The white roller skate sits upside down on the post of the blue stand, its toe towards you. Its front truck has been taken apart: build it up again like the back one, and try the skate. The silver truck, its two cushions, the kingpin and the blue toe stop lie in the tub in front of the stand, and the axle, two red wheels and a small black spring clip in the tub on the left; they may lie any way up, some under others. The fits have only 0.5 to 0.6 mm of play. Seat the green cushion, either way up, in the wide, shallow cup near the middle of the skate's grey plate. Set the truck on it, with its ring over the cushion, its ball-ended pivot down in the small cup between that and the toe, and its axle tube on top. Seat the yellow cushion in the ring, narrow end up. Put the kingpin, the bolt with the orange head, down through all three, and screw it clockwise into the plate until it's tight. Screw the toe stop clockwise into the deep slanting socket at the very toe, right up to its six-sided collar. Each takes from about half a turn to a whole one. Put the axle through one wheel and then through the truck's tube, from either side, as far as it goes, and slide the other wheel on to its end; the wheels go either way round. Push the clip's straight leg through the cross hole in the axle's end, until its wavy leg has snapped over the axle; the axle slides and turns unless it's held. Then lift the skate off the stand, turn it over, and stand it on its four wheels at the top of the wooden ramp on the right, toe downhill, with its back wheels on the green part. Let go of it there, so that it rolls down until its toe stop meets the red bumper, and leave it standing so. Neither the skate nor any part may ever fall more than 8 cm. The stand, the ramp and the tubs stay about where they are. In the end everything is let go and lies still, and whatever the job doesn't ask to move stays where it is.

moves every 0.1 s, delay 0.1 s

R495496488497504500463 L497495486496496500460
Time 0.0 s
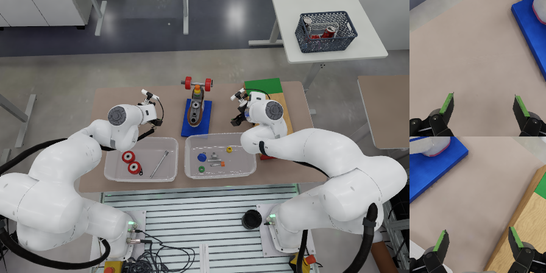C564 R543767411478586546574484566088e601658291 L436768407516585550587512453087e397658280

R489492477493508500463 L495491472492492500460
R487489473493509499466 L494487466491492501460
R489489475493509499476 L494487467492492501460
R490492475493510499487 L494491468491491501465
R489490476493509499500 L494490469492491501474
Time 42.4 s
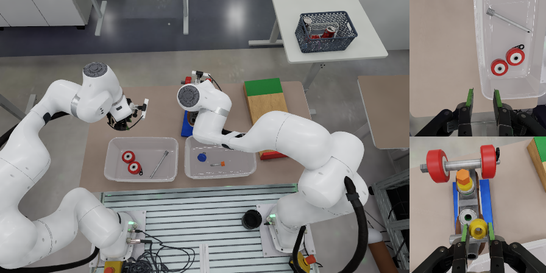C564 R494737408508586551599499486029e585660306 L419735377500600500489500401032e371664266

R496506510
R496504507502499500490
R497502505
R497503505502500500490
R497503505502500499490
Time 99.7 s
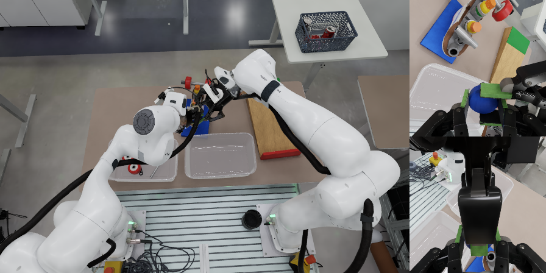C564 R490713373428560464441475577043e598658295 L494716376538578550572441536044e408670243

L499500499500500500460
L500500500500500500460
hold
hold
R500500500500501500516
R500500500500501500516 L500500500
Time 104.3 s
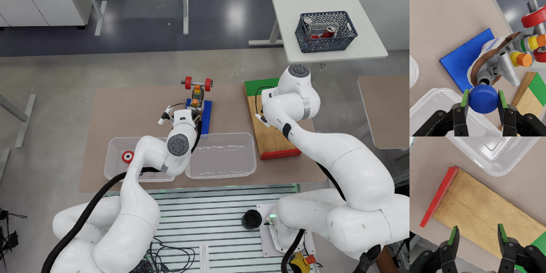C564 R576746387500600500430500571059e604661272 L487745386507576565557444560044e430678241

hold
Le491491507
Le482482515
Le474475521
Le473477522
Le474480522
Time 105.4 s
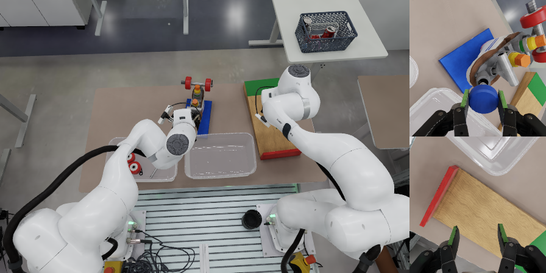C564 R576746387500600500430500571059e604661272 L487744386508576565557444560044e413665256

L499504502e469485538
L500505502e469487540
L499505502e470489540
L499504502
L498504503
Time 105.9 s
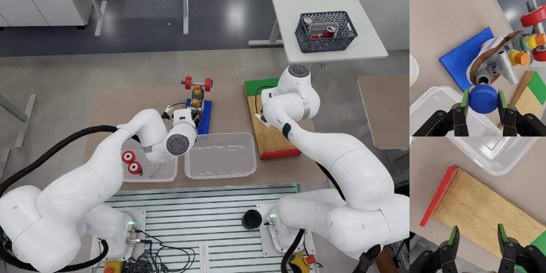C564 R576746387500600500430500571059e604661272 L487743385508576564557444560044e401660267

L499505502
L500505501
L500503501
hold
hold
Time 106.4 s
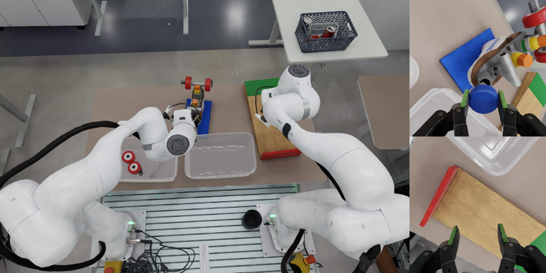C564 R576746387500600500430500571059e604661272 L487745386507576564557444560044e399659270

hold
hold
hold
hold
hold
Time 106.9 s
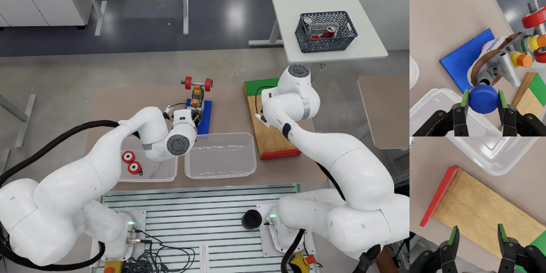C564 R576746387500600500430500571059e604661272 L487745386507576565557444560044e399659271

L501501502
L503503504498500500490
L503503504
L502503504
L501504503
L500503502
L501504504
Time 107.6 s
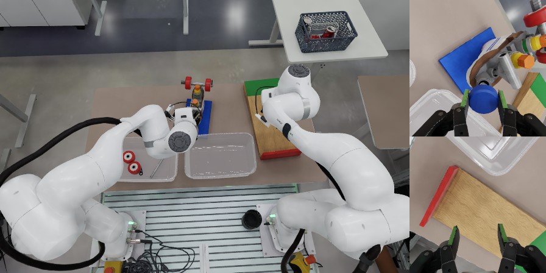C564 R576746387500600500430500571059e604661272 L488746388507577563557445561044e400658274

L501504504
L501504503
L501505503
L500505503
L500504503
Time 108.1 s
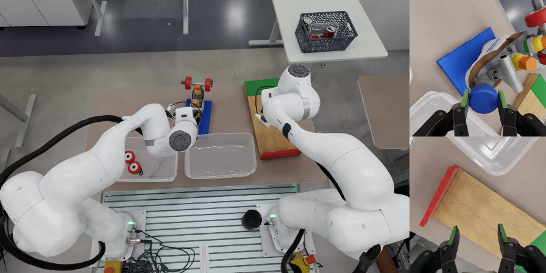C564 R576746387500600500430500571059e604661272 L488748389507577563557445561044e401658276

L500503502
L500502501
L500500500
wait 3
L500500500502517514490
L500500500504534528490
L500501501505539532490
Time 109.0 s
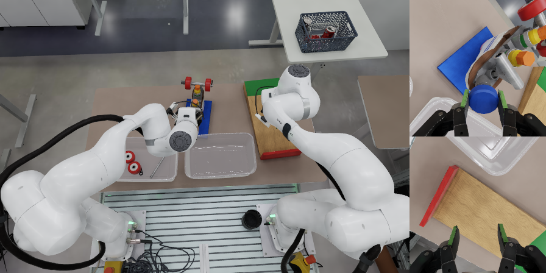C564 R576746387500600500430500571059e604661272 L488748389507577564574453548044e401658277

L500503502505539532490
L500503503505538531490
L500503503504538532490
L500503502504539532490
L500503501504539532490
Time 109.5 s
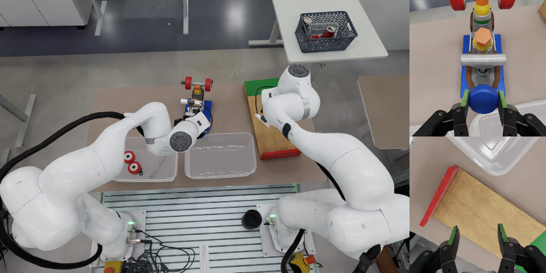C564 R576746387500600500430500571059e604661272 L488748390507576564597509478044e399658279

L499502501504539532490
L499502500504539532490
L499502501504539532490
L499503502505538532490
L499503502504533528490
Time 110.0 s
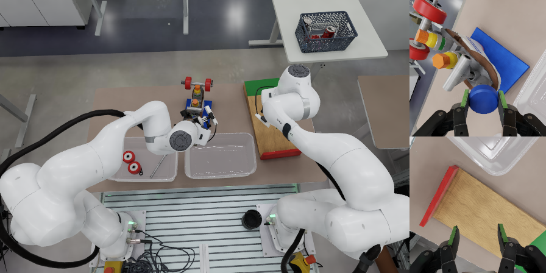C564 R576746387500600500430500571059e604661272 L488748391508577564537557427044e397658281

L499503502503529524490
L499503502503528523490
L499503502503528523490
L499503502503528524490
L499503502503528523490
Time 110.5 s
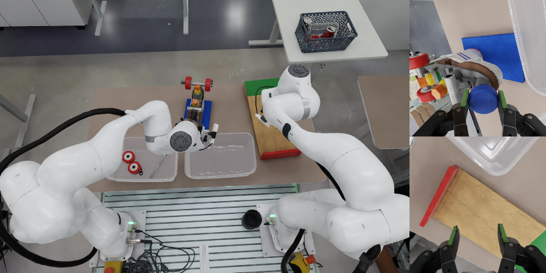C564 R576746387500600500430500571059e604661272 L488748391508576564473563428044e397658283

L499502502503528523490
L498502501503528523490
L498501501503528523490
L499501501503528523490
L499500500504528523490
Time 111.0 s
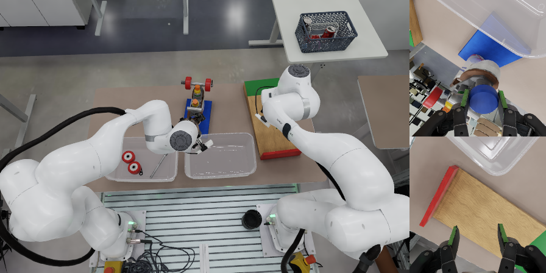C564 R576746387500600500430500571059e604661272 L488749391508577564414538465044e396658284

L499500500504528523490
L500500500500500500490
L500500500500500500490
L500500500502506505490
L500500500501505504490
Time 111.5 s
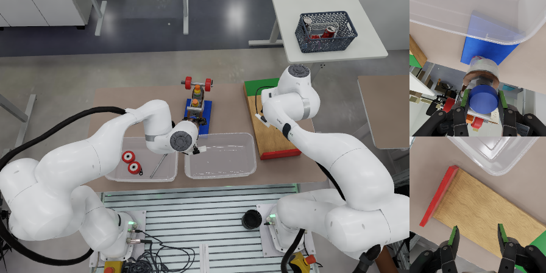C564 R576746387500600500430500571059e604661272 L488748391507576564403520487044e395658284

hold
hold
R498497499495505504500 L500500500500500500514
R495494498490511508500 L500500500500500500514
R493490499487513510500 L500500500500500500514
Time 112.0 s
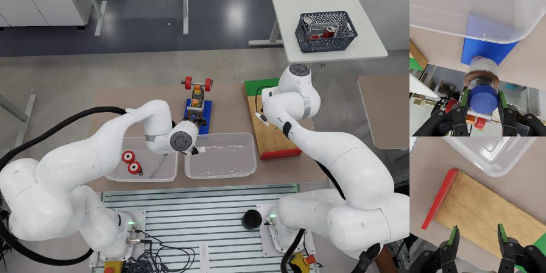C564 R575745387497600496434501575059e604660273 L488748391507576564402518489047e395658284

R493490500488512510500 L500500500500500500508
R492491498489511509500 L496490489499497499492
R494492498489511509500 L492481478499494498492
R495494499492507506500 L491481478499495498495
R495494500492508506500 L488495485498491497500
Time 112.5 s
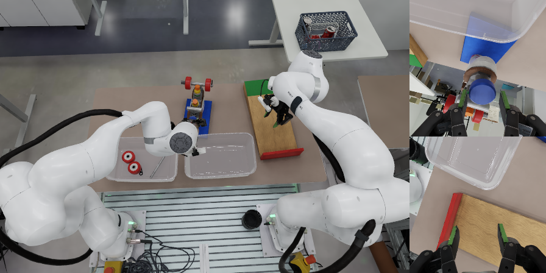C564 R572741386479595478451510586059e603658284 L487743386506577564403520485050e392658281

R493492498490511508500 L486509492496485494500
R493490498488513510500 L484509490496481494500
R493490500488513510500 L484506488497481494500
R491491499488512509500 L482507489497482494500
R492491499489512510500 L483509489497482493500
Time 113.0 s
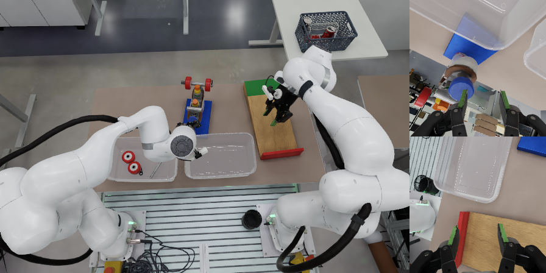C564 R569738386461586466468522592059e603658291 L480746381496580560414528457050e388658278

R493490499489513510500 L483509489496482493500
R493490498488513510500 L484507489496482494500
R492490498488512509500 L483507490497482494500
R492491500489512509500 L483508490497482494500
R493490500489513510500 L483508489497482493500
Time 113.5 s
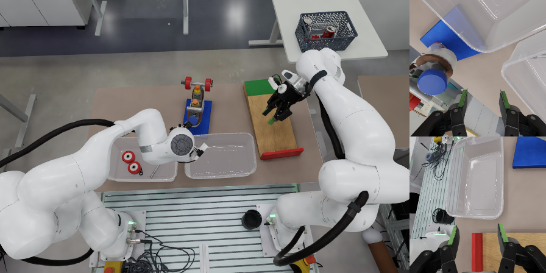C564 R566734385440570461485538591059e604658296 L471750376487584553438534430050e387659275

R493490499488513510500 L484508489496482493500
R493491499488513510500 L483508489496482494500
R492491499489512509500 L483508489496482494500
R493490498489513510500 L484508489497482494500
R493490498489513510500 L484508489497482493500
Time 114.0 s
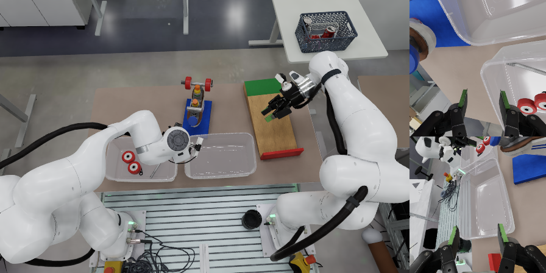C564 R563729385422550464498557582059e605658298 L463755371482589542469535412050e385659273

R493490498489513510500 L484509489497482493500
R492490499489513509500 L484508490496483493500
R492490499489513509500 L484508490496483494500
R493490499489513509500 L485509490496482494500
R493491499489513510500 L486510490497482494500
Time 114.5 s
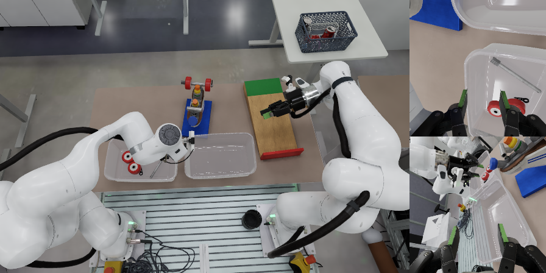C564 R559725385408530475506574567059e606658294 L455759366481593531503532405050e382660270

R493490499489514510500 L487511490497482493500
R493491499489514509500 L488511492497482493500
R493490498490513509500 L490512493496482493500
R493490499489513509500 L493514494496482493500
R493491499489513509500 L494515495497482493500
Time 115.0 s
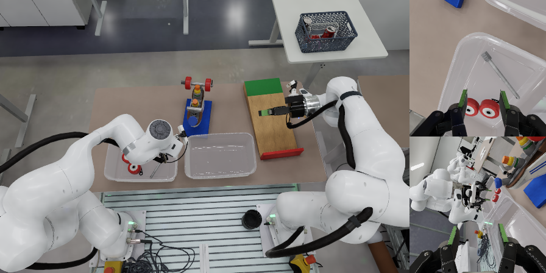C564 R556721385401512493507587548059e607658284 L449765361484597519538524411050e381661268

R493491499489514509500 L496517496497482493500
R493490499489514509500 L497518497497482493500
R496494499494508506500 L499519498496482493500
R498497499499502502500 L499520499496483493500
L500518499497484494500
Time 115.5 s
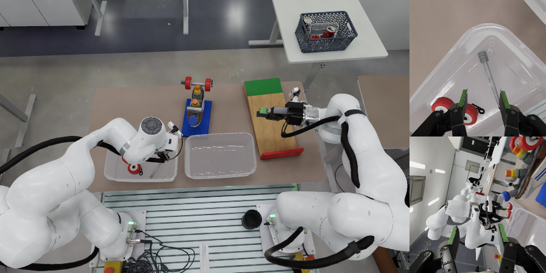C564 R554717384401500512504595532059e606661272 L447773359491599511566514426050e382661269

L500515500498486495500
L501512499498489496500
L500507500499494497500
L500506500499495498500
L500506499499494498500
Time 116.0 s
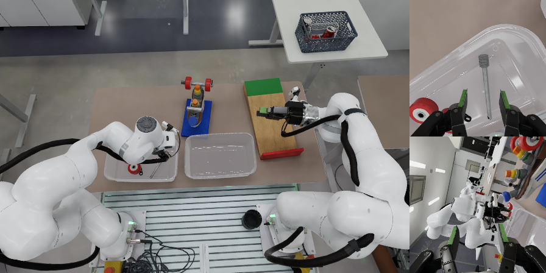C564 R554717385401500511503595532059e606661273 L447780359497600505581505442050e385660272

L500508499498493497500
L501509500499493497500
L501508500499493497500
L500506500499495498500
L500503500
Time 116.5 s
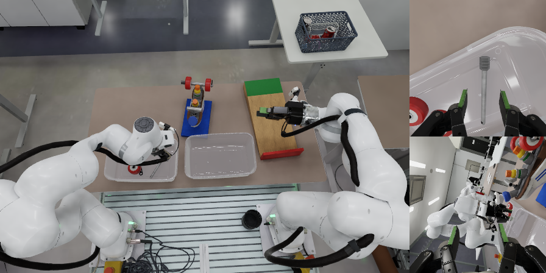C564 R554717385401500511503595532059e606661273 L448783359501600503587501451050e386659273

hold
hold
hold
L501508500500500500479
L502515501500500500479
L502518501500500500482
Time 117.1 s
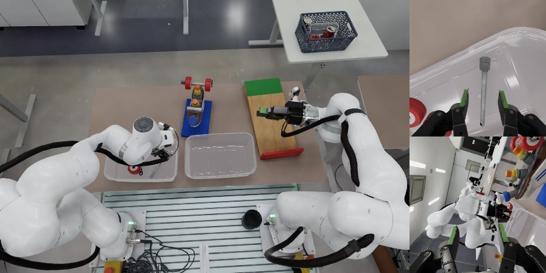C564 R554717385401500511503595532059e606661273 L448785359501600503588500453042e387659275

L502510501501500500492
L501505500
L500506500
L499509500
L499509501
